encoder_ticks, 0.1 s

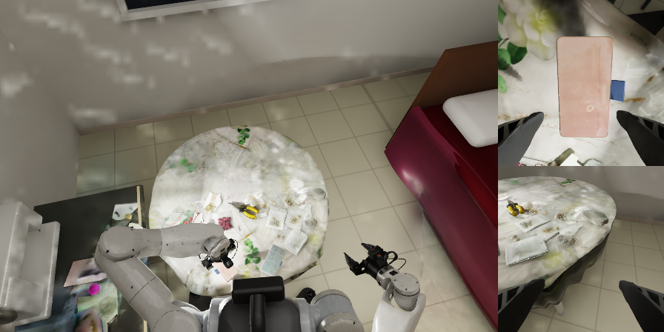R joints -128 -75 149 -122 8 29 72, 260 -399 124, 75 33 -57, 40 -92 0, 82. L joints 163 47 -138 -123 -6 21 -55, 291 129 48, 0 0 -100, -59 80 0, 82. Camera -82 21 1309, 54 -3 -84, -6 -100 -1
592,1199,3742,662,2135,2382,2868,82,3900,2584,480,648,1981,2282,1419,82

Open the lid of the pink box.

592,1199,3742,662,2135,2382,2868,82,3896,2612,530,656,1967,2285,1473,82
